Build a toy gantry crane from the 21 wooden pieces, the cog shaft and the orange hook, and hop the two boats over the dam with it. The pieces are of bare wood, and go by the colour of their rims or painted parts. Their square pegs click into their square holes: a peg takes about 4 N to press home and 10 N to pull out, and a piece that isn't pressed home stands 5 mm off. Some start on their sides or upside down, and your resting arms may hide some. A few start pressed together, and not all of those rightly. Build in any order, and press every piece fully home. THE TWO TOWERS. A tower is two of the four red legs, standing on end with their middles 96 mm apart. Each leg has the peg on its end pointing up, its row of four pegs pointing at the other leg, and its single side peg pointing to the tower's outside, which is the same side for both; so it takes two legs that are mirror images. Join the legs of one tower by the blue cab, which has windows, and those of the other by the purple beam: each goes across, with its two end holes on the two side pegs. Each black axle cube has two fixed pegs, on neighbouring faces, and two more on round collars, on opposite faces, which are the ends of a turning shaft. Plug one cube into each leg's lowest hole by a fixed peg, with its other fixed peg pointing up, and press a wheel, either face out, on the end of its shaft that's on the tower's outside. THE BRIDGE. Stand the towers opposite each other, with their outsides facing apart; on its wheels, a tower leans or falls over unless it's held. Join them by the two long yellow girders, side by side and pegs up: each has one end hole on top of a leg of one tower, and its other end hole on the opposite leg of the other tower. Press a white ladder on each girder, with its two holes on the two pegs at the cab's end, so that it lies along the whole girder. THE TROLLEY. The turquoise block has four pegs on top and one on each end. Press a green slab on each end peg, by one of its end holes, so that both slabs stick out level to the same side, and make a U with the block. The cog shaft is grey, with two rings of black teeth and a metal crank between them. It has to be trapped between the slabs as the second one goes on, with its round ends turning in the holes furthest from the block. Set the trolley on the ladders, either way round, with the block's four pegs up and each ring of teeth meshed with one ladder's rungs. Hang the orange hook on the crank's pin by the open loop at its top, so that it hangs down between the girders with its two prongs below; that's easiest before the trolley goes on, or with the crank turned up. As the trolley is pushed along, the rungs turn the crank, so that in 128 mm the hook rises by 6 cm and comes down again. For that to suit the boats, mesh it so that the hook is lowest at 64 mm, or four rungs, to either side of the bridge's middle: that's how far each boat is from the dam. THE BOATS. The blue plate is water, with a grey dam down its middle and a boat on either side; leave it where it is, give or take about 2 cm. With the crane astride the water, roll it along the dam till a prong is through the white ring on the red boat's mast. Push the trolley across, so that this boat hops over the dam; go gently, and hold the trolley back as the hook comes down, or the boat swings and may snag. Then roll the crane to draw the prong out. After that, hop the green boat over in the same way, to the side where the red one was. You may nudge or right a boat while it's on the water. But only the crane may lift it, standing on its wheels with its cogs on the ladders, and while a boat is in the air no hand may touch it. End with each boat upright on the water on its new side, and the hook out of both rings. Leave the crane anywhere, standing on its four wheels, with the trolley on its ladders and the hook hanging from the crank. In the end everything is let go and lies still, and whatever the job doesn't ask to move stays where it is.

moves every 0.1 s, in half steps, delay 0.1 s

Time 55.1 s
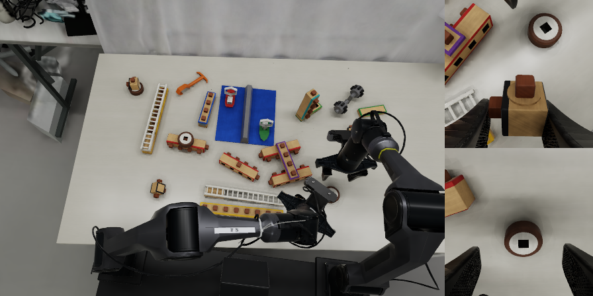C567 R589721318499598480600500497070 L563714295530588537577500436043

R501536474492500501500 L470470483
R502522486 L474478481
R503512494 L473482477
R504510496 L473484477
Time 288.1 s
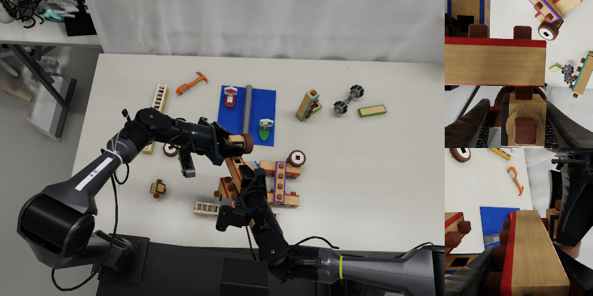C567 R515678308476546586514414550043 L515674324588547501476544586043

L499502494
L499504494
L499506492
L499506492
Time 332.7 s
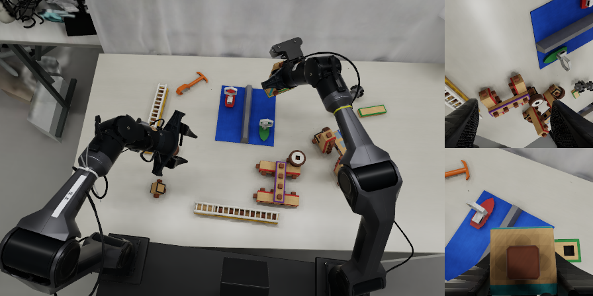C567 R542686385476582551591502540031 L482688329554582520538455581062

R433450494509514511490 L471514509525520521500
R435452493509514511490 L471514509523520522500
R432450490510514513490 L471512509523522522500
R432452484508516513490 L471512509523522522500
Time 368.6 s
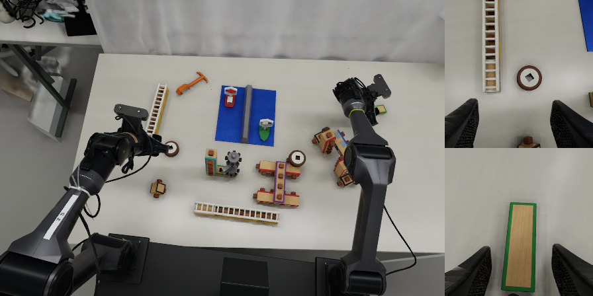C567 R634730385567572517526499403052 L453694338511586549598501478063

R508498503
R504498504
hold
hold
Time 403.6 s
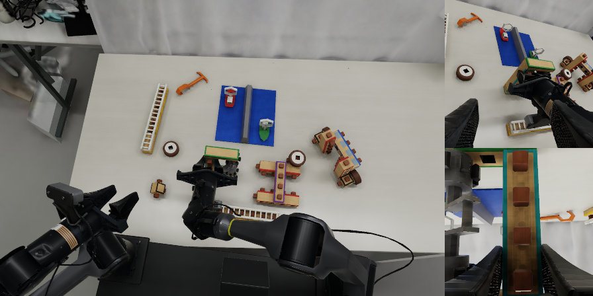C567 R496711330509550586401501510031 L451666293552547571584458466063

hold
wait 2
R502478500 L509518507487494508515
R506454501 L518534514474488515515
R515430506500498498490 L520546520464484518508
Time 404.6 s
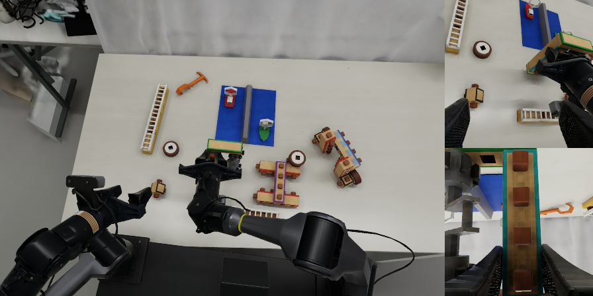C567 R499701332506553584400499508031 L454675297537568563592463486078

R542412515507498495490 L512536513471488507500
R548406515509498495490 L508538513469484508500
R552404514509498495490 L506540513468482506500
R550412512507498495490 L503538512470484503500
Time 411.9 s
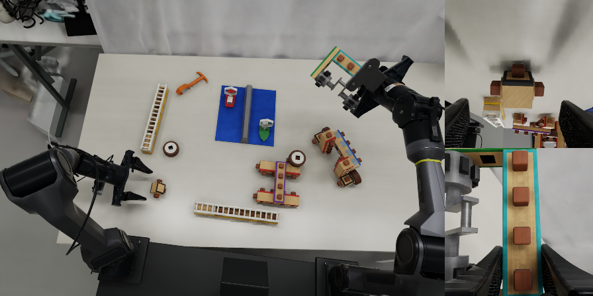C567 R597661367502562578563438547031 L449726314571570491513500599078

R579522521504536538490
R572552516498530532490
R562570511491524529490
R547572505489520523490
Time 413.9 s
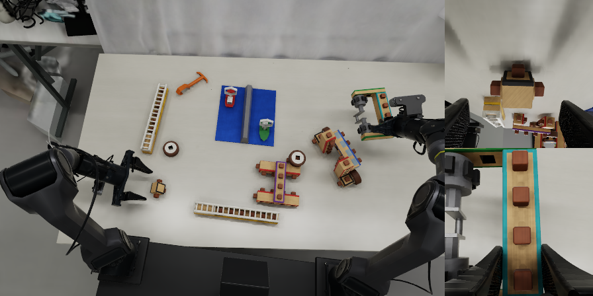C567 R632711359502582558600495505031 L449726314571570491513500599078

R524584459487522524490
R520580460486520522490
R512576466488514517490
R505568475491510513490
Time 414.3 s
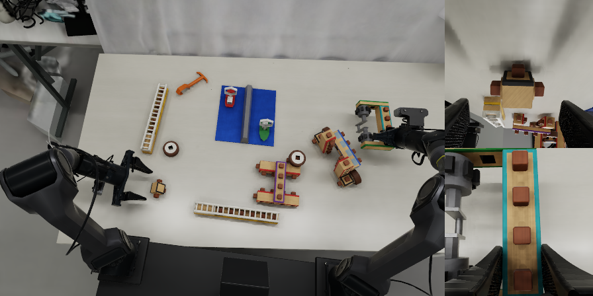C567 R636721354500585553600504493031 L449726314571570491513500599078

R502558480493506511490
R500550482495504509490
R498540482495504509490
R496534484495502507490
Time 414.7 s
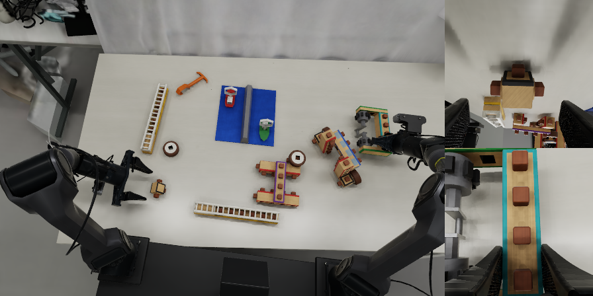C567 R637727353500585553599507490031 L449726314571570491513500599078

R492532487495500507490
R492532487495500507490
R490532487495500507490
R490532485495500507490
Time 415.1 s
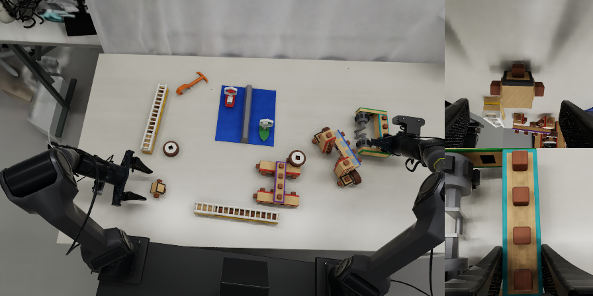C567 R637729353500585552599507489031 L449726314571570491513500599078

R490532485495500507490
R490534485495498507490
R490536485495498507490
R490534483495498507490
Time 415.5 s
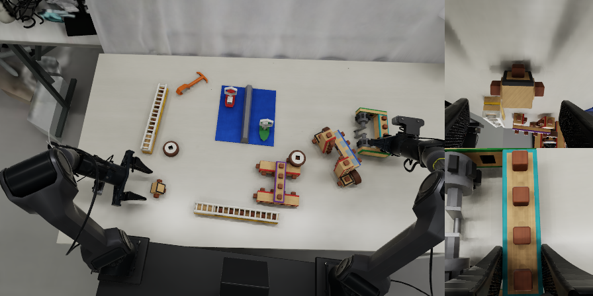C567 R638730353500585553599507489031 L449726314571570491513500599078

R488530481493498507490
R486530481493498507509
R486528481493498507500
R486526483493498507520
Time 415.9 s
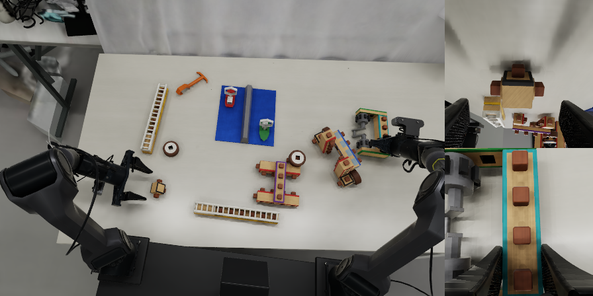C567 R638731353500585553599507489031 L449726314571570491513500599078

R488520487494498505520
R491514489496498504511
R493512491
R495510494
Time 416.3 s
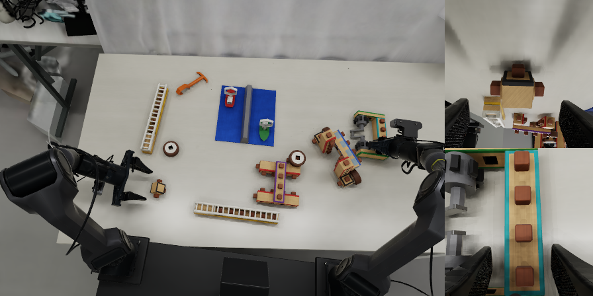C567 R637733352499586552599508489051 L449726314571570491513500599078

R496506496
R496502498
hold
hold
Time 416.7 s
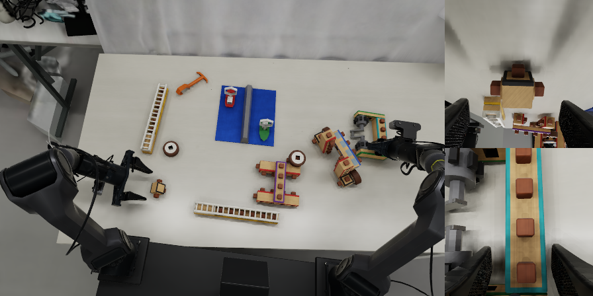C567 R636734351498586551599509489051 L449726314571570491513500599078

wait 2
L514514498
L526524499
L530532499
L521524504
L517522504504498504500
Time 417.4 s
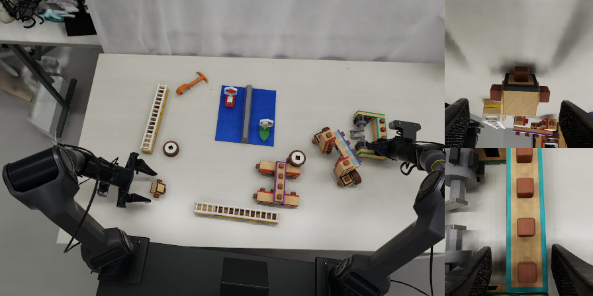C567 R636734351498586551599509489051 L453729314571569490513501599078

L515520504
L516522502
L514520502
L510516503
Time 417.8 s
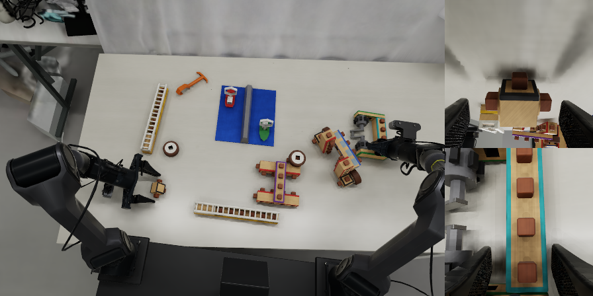C567 R636734351498586551599509489051 L455732314571570491513500599078

L510514503
L512516501
L510514501
L508512501
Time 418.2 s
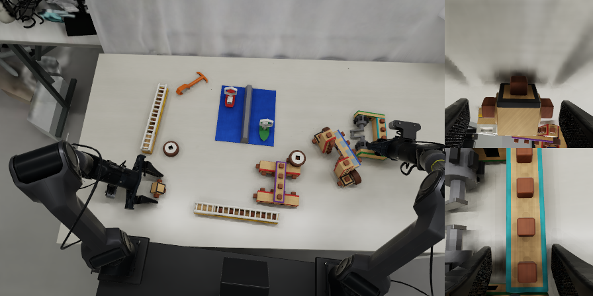C567 R636734351498586551599509489051 L457733313571570491513499599078

L504510502
L504510502
L502508502
L502506502500500502460
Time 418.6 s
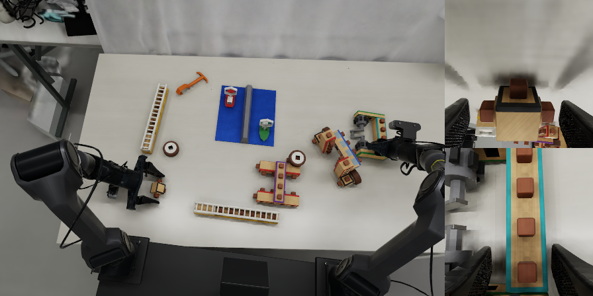C567 R636734351498586551599509489051 L457734314571570491513499599078

L500506500500500502460
L500506500500500502460
L500504500500500502460
L500504502500500502460
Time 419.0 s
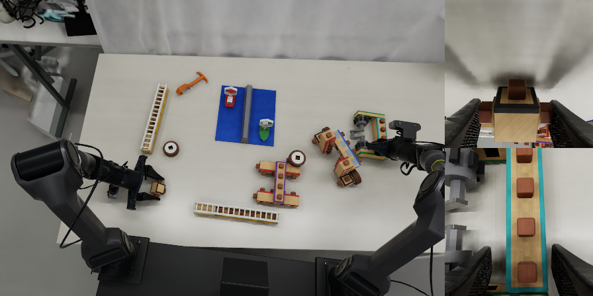C567 R636734351498586551599509489051 L457734314571570491513499599057

L500504502500500502460
L500504500
L498504500
L498504500
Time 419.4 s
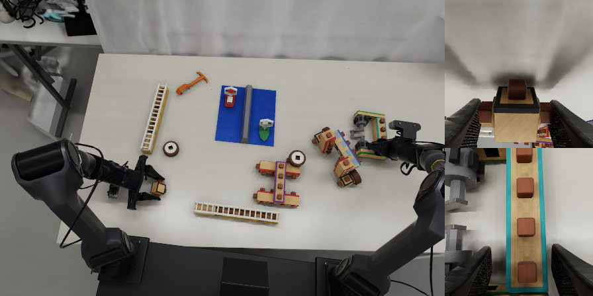C567 R636734351498586551599509489051 L457734314571570491513499599057

L498504502
L498504500
L498504500
L498504500
L498504502
L498504500
L498504500
L498504500
L498504500
L498504502
R501480490 L502482504
R501460478 L507460505
R490442479500500504500 L534440514
R480434484501500506500 L559426521502500500490
R458442503503500512511 L575428526
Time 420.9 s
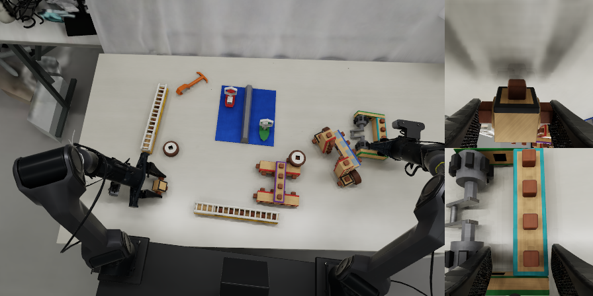C567 R635728349496586552599510490051 L460730315568572492513499599057

R444450517504500516511 L578434529504500496490
R434456526504500518506 L576438532503498494490
R427456529502498518500 L574440532503498494490
R427452532504498518500 L574440532504498496490
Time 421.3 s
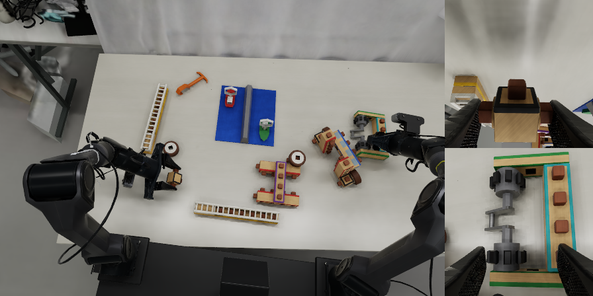C567 R625720351488584553597520491061 L474722320568573492514498599057

R427448534504498518500 L572440532504498496490
R429446530504498518500 L572440532506498495490
R427446527504498520500 L570440532506498497490
R426446525502498520500 L572440532506498497490
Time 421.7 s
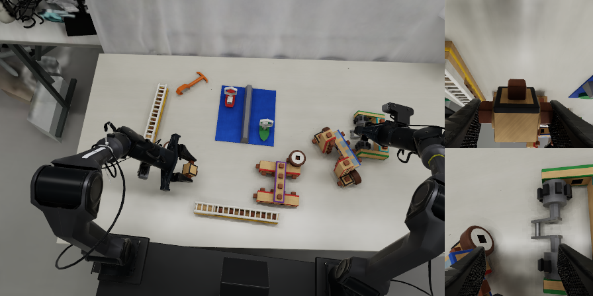C567 R612713355478582553595530493061 L486715324568573493514497599057

R424446523502498520500 L572440532506498497490
R422446519500496520500 L570440532506498497490
R421446517500496520500 L570440532
R421444511500496518500 L568442530
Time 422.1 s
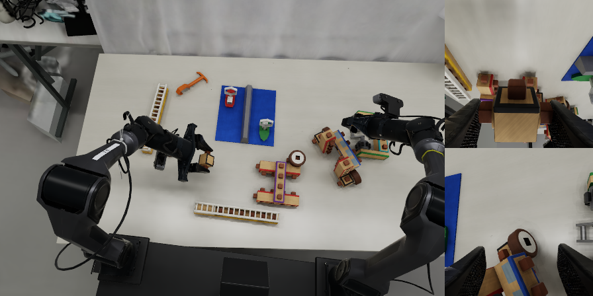C567 R599706358467579552591541495061 L498707329569573495513494599057

R421444509500496518500 L566446529504500500490
R422444507498496518500 L565450527
R422444503498496518500 L565450527
R421444499496496519500 L566450529504500502490
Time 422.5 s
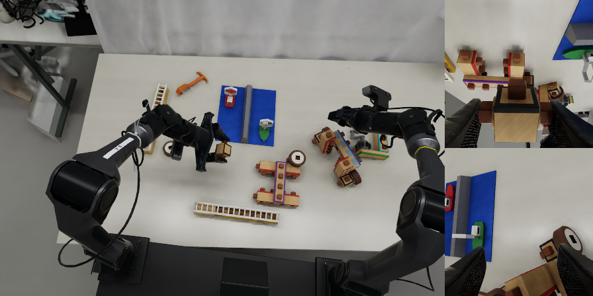C567 R588699358459577549587549496061 L509701333569573496513493599057

R421444495496494519500 L564450529
R420444491496494519500 L564448529
R422444489494494519500 L564448529504498502490
R422446487494494517500 L563448527
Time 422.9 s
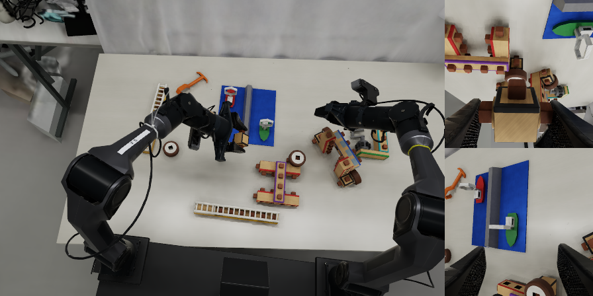C567 R573691356449574544581558497061 L522694339568573499512491599057

R423446481494492517500 L538462514
R423444477492492515500 L513476505
R425444474492492515500 L496486498
R424446472492492515500 L494488499
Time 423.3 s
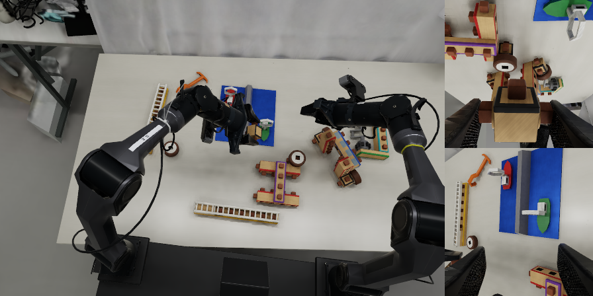C567 R562685353441571538577564498061 L528691341568573500511490599057

R426450468490490515500 L494486499
R426452466490490515500 L494488499
R425470464487488514500 L494492501
R428488466487488510500 L496492502
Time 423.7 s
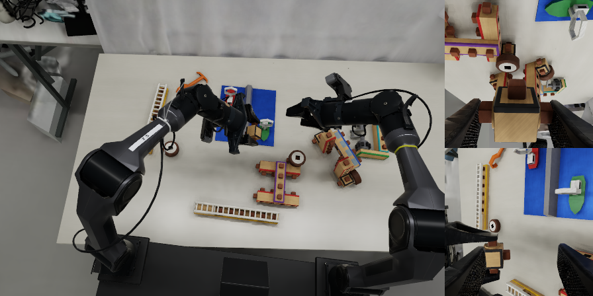C567 R550678347434569530572570498061 L528691341567574498513491599057

R436498469489488507500 L498492502
R449502476491492507500 L498494502
R460510484493494505500 L498496502
R467516490494496503500 L498496502
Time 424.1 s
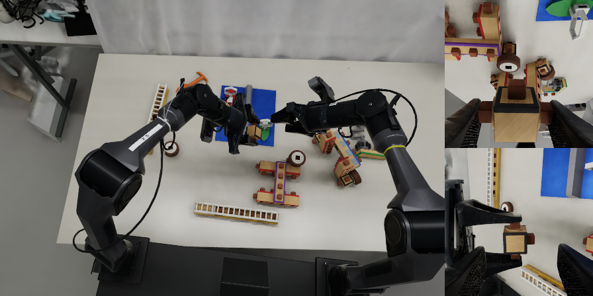C567 R539678341429567520569573499061 L528690341567574498513491599057

R473518495
R478520499496500502500
R482518502496500502500
R484518504
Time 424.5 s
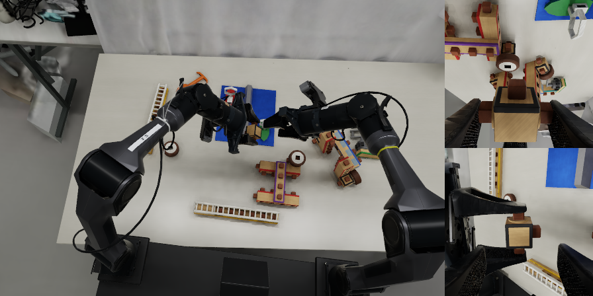C567 R536680340428567517568573498061 L527690341568574498513491599057

R484516504498500500500
R484516504
R487514506
R493510507
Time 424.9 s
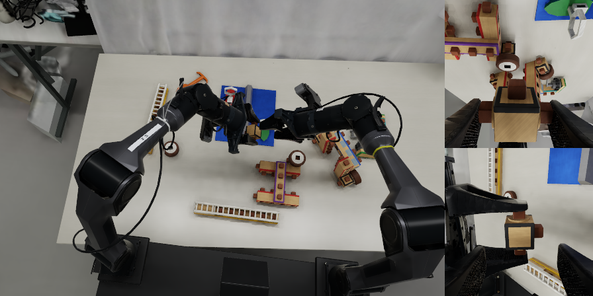C567 R533682339428567516568574498061 L527690341568574498513490599057

R497508506
R497506506
R497506506
R499506506
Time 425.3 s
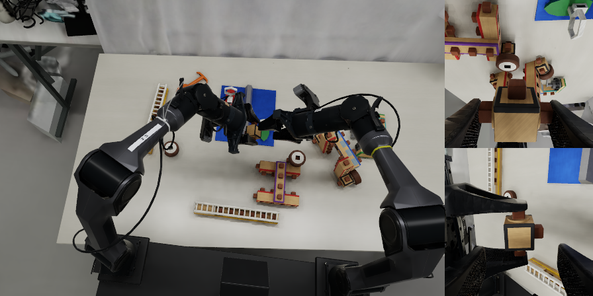C567 R533682339428567516568574498061 L527690341568574498513490599057

R499504506
R498502504
hold
hold
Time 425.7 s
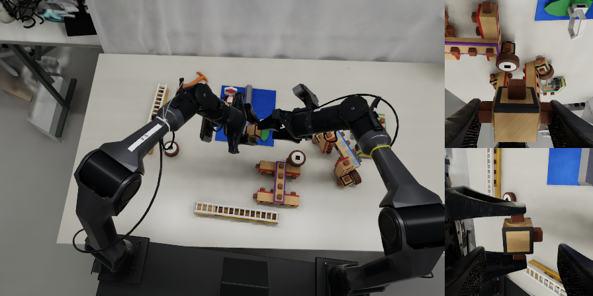C567 R533683340428567516568573497061 L527690341568574498513490599057

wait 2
R486512504
R477522507500498502500
R473528507
R480522502
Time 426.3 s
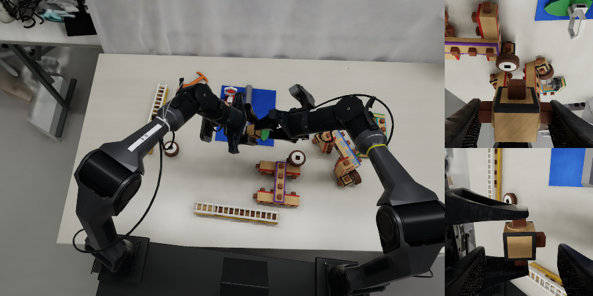C567 R530685341427567516567574498061 L527690341568574498513490599058

R484520502
R486516502
R486516502
R488516499
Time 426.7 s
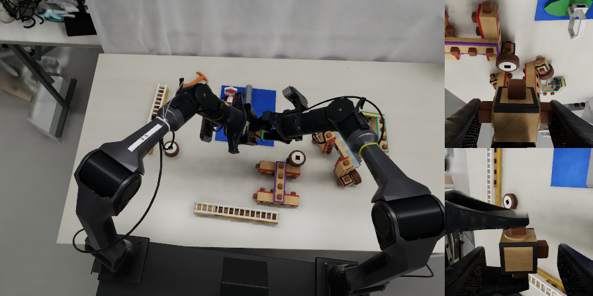C567 R527688341427566516567574498061 L527690341568574498513490599058

R492512499
R492512499
R490514499
R492512499
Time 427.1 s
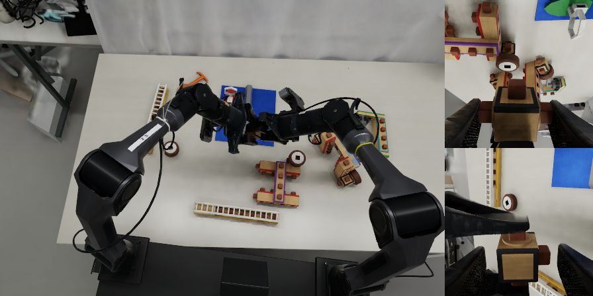C567 R525689342427566516567574498061 L527690341568574498513490599058

R494510499
R496508498
R498504498
R500504498
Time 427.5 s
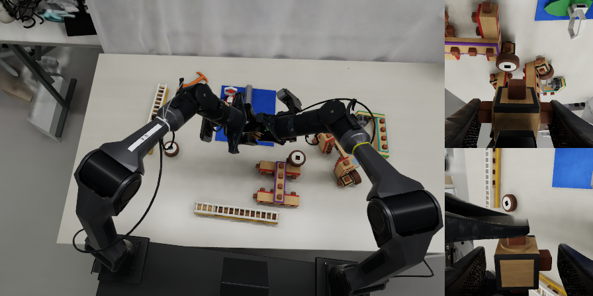C567 R524691342427566516567574498061 L527690341568574498513490599058

R502504498500498500460
R502502498500498500460
R502502496500500500460
R500500498500500500460
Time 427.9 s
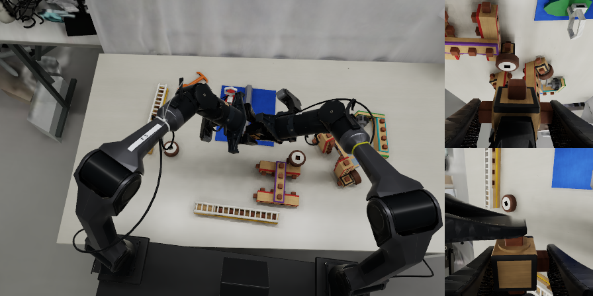C567 R524691342427566516567574499042 L527690341568574498513490599058

R500500498500500500460
R500500498500500500460
hold
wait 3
L502500500502500500521
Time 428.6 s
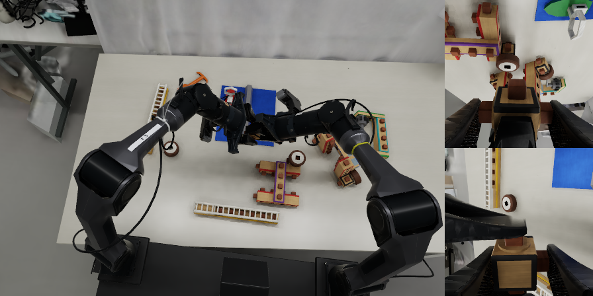C567 R524691342427566516567574498042 L527690341568574498513490599058

L500500500502500500521
L500500500500500500517
hold
R500496502
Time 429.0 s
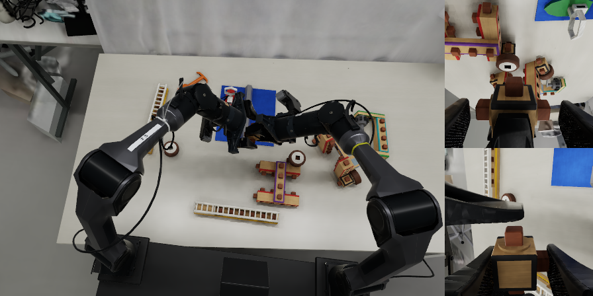C567 R524692341427566515567574498042 L527690341568574498513491599077

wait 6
L486484500
L470470499
L452468501500498502500
L436476503499494506500
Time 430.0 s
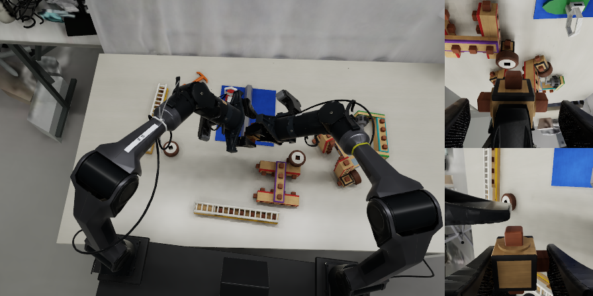C567 R524692341427566516567574498042 L525687341568573499513490599077

L426506506495488513494
L420532507494484517494
L428542506494484515500
L428548508494484517500
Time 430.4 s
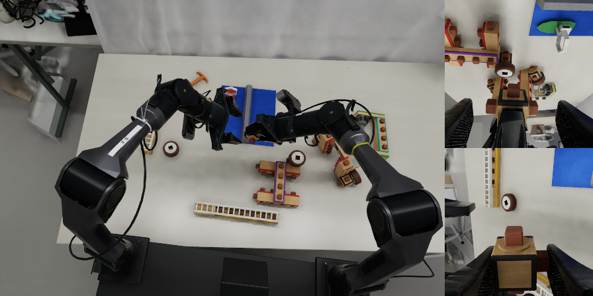C567 R524691341427566516567574498042 L513688341563577502506493600072

L427550512494482517500
L427550516496480517500
L425552517496480517500
L425552515496480517500
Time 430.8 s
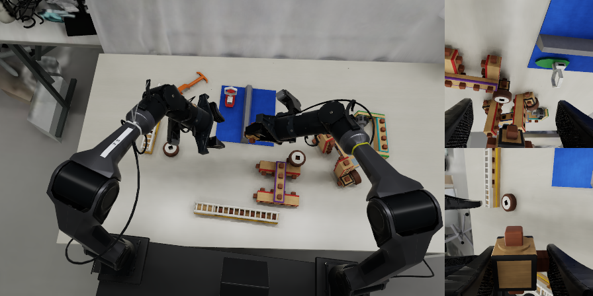C567 R524691341427566516567574498042 L503694342557582503499497600072

L427550514496480517500
L425550515498480518500
L423550515498480518500
L425550515498480516500
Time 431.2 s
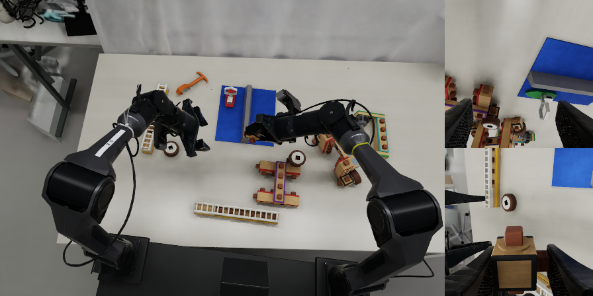C567 R524691341427566516567574498042 L490704344548588507487499599072

L425550515496480517500
L423552513496480519500
L425552513496480519500
L425558511494480519500
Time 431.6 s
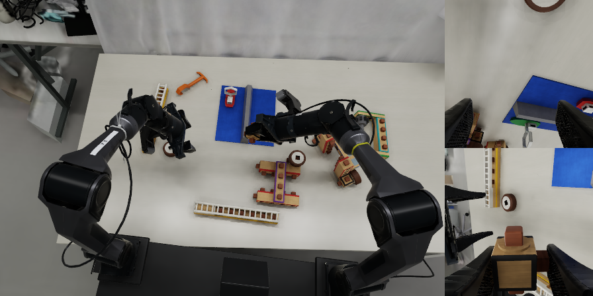C567 R524691341427566516567574498042 L478710345539591510477499597072

L429558510494482517500
L435554509494484515500
L447544508493486513500
L458542505495490511500
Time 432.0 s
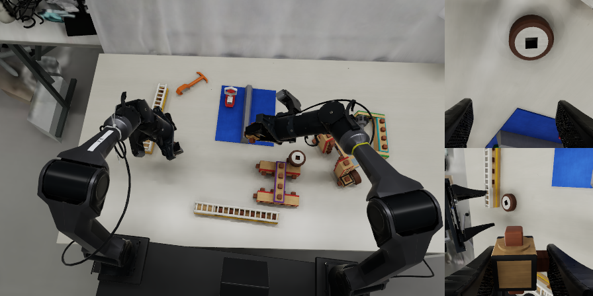C567 R524691341427566516567574498042 L469716347532594511469500595072

L468540504495492509500
L472538503497492508500
L476534503497494506500
L478530501497494506500
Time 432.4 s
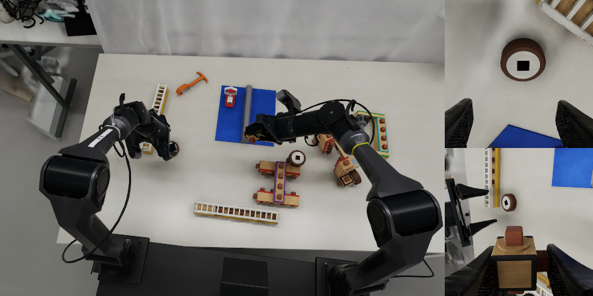C567 R524691341427566516567574498042 L465721348529595511465500594072

L480530500497496506500
L480528500497496506500
L480528500496496504500
L484526500496496504500
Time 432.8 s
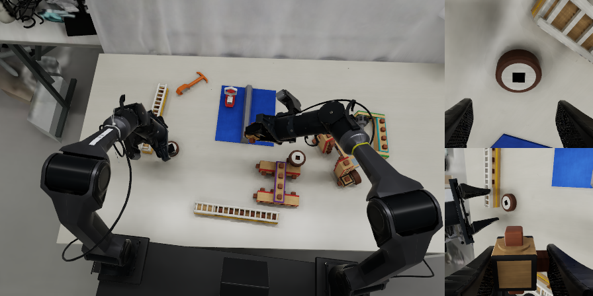C567 R524691341427566516567574498042 L463723348526596511463499593072

L488522499496498504500
L490518497
L492514497
L492514497
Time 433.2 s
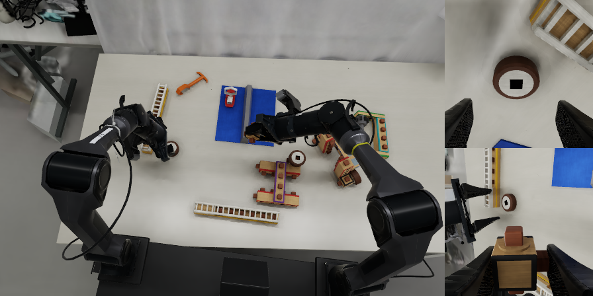C567 R524691341427566516567574498042 L462724348526596511462499593072

L492514497
L492512497
L494510499
L496506498
